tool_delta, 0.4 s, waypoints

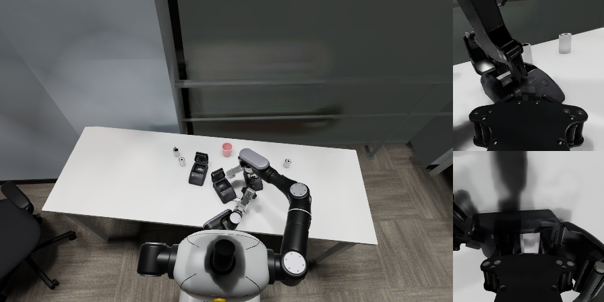R 185 1302 717, 20 96 19, -22 -15 96, 40. L 184 1308 647, 45 19 87, 87 14 -48, 0. Camera 1349, 2 83 56, 100 -3 0

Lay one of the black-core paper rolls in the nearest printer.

R494501475500500500502 L497500500500499500500
